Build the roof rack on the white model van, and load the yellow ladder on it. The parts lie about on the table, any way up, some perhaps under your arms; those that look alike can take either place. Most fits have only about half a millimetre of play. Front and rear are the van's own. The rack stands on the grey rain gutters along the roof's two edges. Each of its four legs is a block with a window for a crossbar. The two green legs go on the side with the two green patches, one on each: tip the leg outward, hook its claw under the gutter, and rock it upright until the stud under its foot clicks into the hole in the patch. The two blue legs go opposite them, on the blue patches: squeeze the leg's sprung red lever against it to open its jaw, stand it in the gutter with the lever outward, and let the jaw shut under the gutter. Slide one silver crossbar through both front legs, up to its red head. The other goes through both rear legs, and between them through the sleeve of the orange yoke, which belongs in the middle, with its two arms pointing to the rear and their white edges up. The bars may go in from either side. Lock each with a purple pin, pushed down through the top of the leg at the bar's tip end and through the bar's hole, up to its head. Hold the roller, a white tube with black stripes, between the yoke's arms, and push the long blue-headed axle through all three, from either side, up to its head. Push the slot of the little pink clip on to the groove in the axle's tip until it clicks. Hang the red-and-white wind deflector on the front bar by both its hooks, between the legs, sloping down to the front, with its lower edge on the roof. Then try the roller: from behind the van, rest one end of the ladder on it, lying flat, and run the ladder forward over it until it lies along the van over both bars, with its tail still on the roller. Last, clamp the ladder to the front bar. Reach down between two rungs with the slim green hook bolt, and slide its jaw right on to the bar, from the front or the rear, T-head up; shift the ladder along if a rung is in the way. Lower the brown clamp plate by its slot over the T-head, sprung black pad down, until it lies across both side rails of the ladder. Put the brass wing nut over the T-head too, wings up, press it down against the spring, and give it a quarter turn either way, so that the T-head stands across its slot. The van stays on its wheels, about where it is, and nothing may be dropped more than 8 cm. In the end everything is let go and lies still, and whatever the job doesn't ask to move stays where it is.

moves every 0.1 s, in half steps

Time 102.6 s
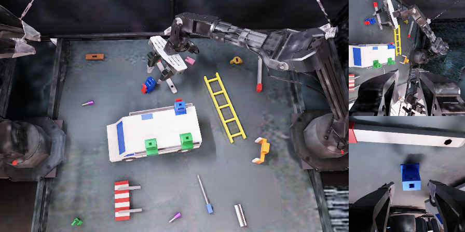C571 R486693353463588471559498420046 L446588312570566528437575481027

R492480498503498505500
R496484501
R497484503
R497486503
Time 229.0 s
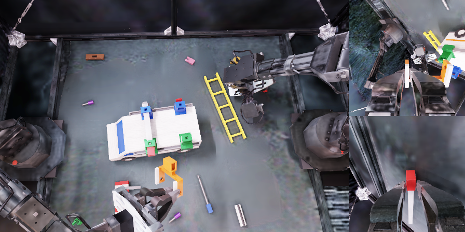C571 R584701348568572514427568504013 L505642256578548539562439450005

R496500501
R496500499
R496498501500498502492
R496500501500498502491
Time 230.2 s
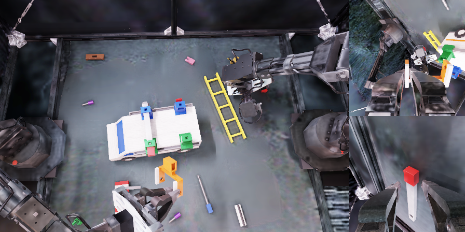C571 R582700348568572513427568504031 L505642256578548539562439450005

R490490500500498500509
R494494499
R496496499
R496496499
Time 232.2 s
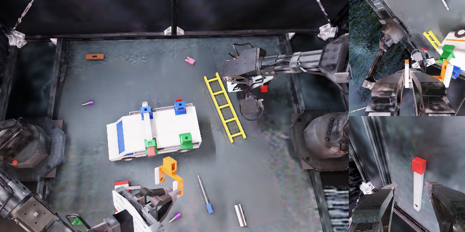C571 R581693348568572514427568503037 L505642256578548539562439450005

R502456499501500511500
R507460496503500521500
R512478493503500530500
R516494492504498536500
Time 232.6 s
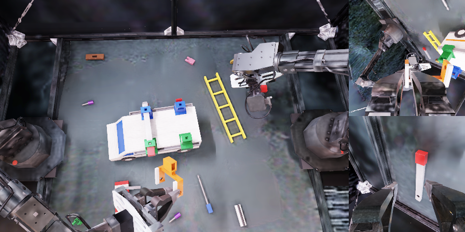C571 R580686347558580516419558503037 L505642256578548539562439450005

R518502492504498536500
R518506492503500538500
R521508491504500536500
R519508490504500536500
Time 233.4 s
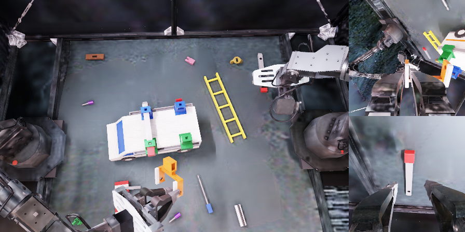C571 R582684345509597525400509501037 L505642256578548539562439450005

R514534495499504514500
R511538497499502506500
R513536497497502503500
R511532499497502503500
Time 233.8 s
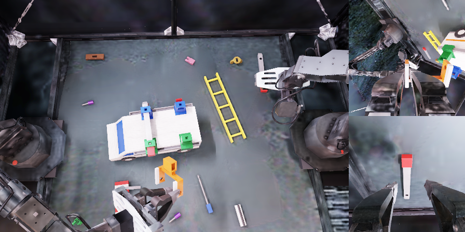C571 R583688344502597525400502500037 L505642256578548539562439450005

R513532499497504503500
R513532499497504503500
R513528497
R511522497
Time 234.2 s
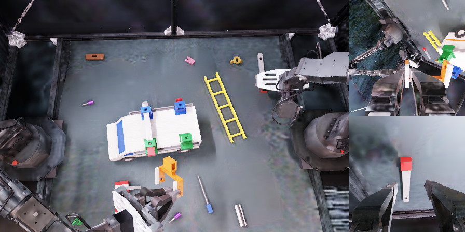C571 R583690345498597526400498500037 L505642256578548539562439450005

R511518497
R513516497
R513516497
R511516497
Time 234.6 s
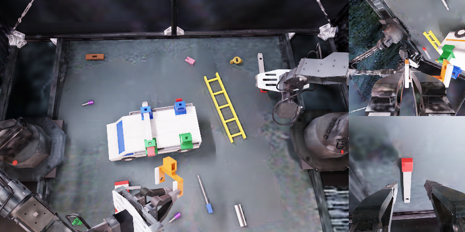C571 R583691345499597525400499501037 L505642256578548539562439450005

R509512498
R505508497
R504504499
R502504499
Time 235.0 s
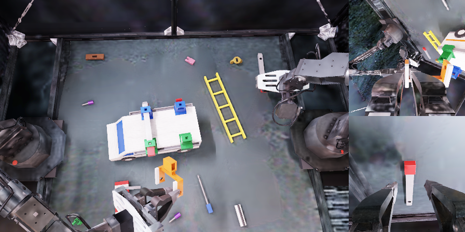C571 R584692344500597524400500501037 L505642256578548539562439450005

hold
hold
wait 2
R499518506
R498530510502502500500
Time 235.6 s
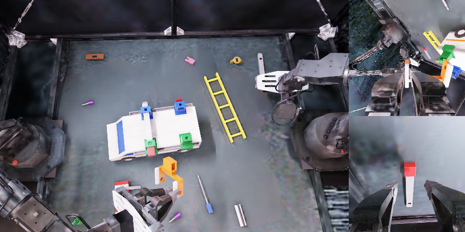C571 R584694345500597524400500502037 L505642256578548539562439450005

R500536510
R500528508
R500522508
R501518506
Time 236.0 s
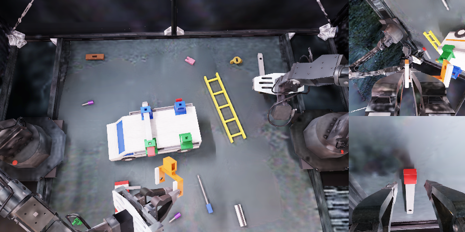C571 R584698346500597524400500503037 L505642256578548539562439450005

R501518506
R501516506
R501514506
R499514506
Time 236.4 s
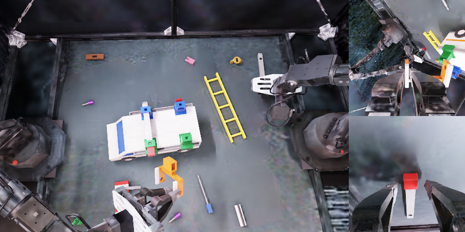C571 R584702347500597524400500503037 L505642256578548539562439450005

R501510504
R501506502
hold
hold
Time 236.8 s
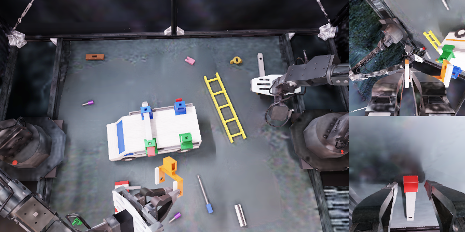C571 R584703347500597524400500502037 L505642256578548539562439450005

hold
hold
R500498500502500500463
R500498500500500500463
R498498500500500500477
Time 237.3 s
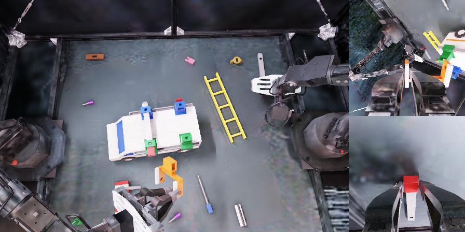C571 R584703347501597525400500503019 L505642256578548539562439450005

R498498500500500500481
R498498501500500502481
R498498500500498502481
hold
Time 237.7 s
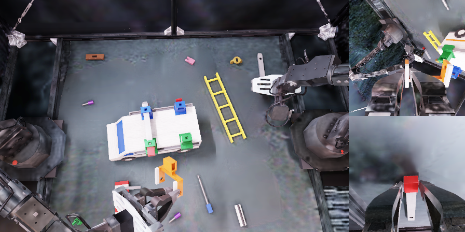C571 R584703347500597524400500503019 L505642256578548539562439450005

hold
hold
hold
hold
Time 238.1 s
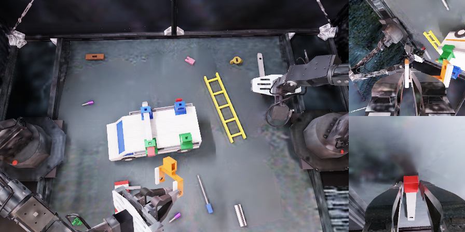C571 R584703347500597524400499502019 L505642256578548539562439450005

R500472502
R500444502502500499490
R496422507504500501490
R489412512507496504490
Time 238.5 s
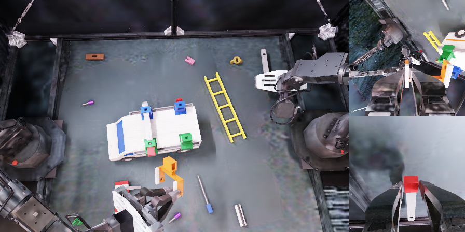C571 R585694347501597525400500502019 L505642256578548539562439450005

R487408511509494506490
R487432509507494504490
R485432513511486505490
R479424518519476505490
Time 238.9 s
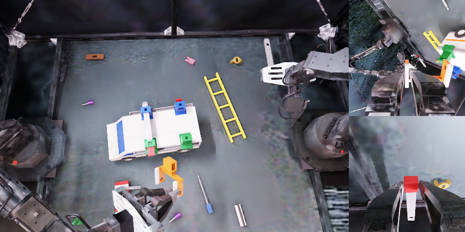C571 R585682348497595531400498496019 L505642256578548539562439450005

R477432517517478506490
R472430514520474503490
R469426511523468499490
R462420505523460497490
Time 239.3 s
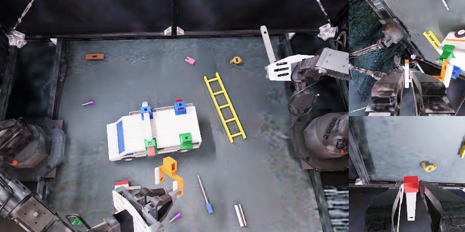C571 R582671350491591540402500478019 L505642256578548539562439450005

R459422500523458497490
R458428496522458495490 L486482513497494497495
R455434491522458493490 L472466528493488496495
R458444488518462492490 L476456554487480495495
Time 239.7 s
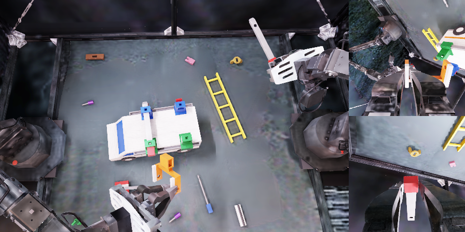C571 R577662349484587547410507458019 L504640258578548541563438453005

R460450486516466494490 L489456571483474494495
R464456487514470495490 L497464580483472494495
R463460485514470495490 L501462587482470491495
R462460480514468493490 L502460585480468491495
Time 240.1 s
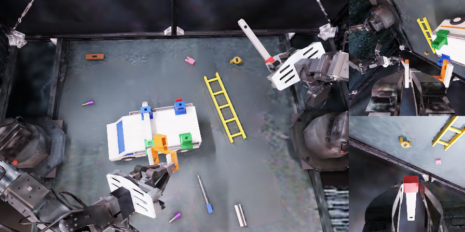C571 R572656345478584551421516440019 L502635271571551549568433471005

R464464481512472493490 L503462573482472491495
R462464478514470493490 L503464573482472491495
R461466476515466491490 L504464577480470489495
R464470479512472493490 L502468566482474489495
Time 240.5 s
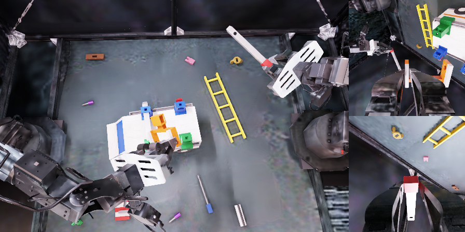C571 R567652341474581552434525429019 L503631284564553555569428489005

R463470474512472493490 L501468570482470489495
R460470472515468489490 L503466573478468488495
R463476474512472493490 L502472560484474490495
R464478472513470491490 L503474565482472489495
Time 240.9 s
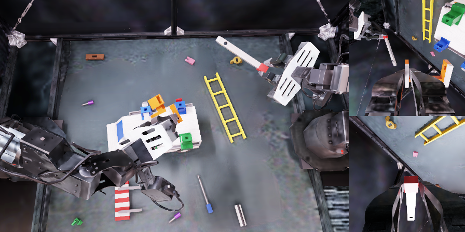C571 R563649336470580552449533421019 L504627295557556560565425508005

R459476467514466487490 L506476569480468489495
R465478473511474490490 L505484555485474492495
R464480469513474489490 L508486560483472492495
R461480466515468487490 L509486562480470489495
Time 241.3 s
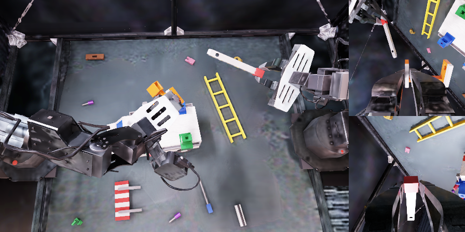C571 R559647332468579552462540416019 L504624303551559563559423524005

R455482456518462484490 L514484576475464486495
R454482452521460482490 L515486580474460487495
R456486452521462481490 L519486573473462485495
R454486452521462481490 L522490569473462485495
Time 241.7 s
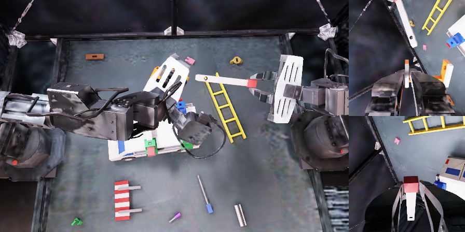C571 R553646323465577553491554416019 L507622317540566564543425550005

R456488452523464481490 L528492562473464483495
R456490452523464481490 L530496561473464483495
R458492453523464481490 L538500555471468483495
R460494453526466480490 L542504554470468480495
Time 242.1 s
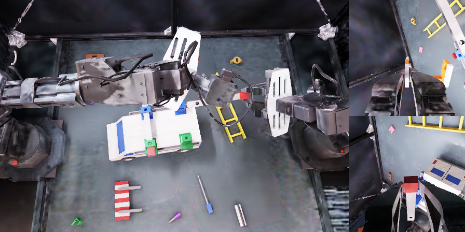C571 R548647316464576555513562423019 L512622326534572561526431567005

R460494453526468480490 L548506547468468478495
R458496453528468480490 L552510542468470478495
R458496453528468480490 L560516533468474478495
R458498453528468478490 L566518525466476477495
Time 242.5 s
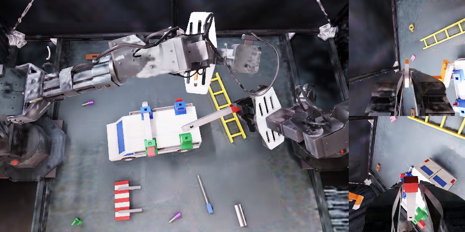C571 R542649308464572560540570440019 L523626334533580551502446584005

R460498453528470478490 L568524517465478477495
R460500453528472480490 L570530509465482475495
R469494466519482488490 L546518505476488482495
R471496468519482490490 L527530490477492492495
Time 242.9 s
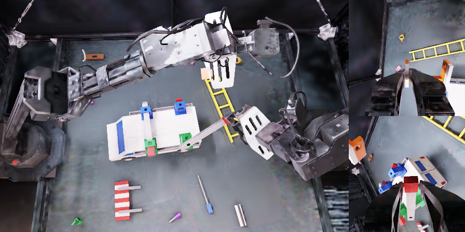C571 R537651302465568565556570457019 L534633335536585539488462592005

R467496465521480489490 L515546479471492499495
R469496468519482488490 L510544478473492500495
R469496466519482488490 L504546474474494504495
R467498465521482489490 L497552468473494510495
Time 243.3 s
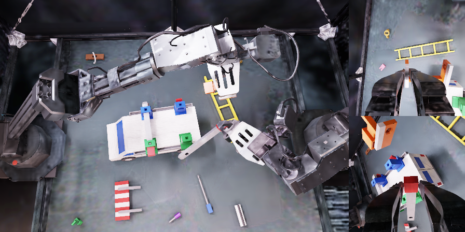C571 R533653297465564569567568471019 L535643330532591527484477596005

R468498463521482489490 L496554464472496512495
R466500463521482489490 L490548458474496512495
R466500463522482487490 L482546456476496515495
R468500463521484489490 L480548456477498517495
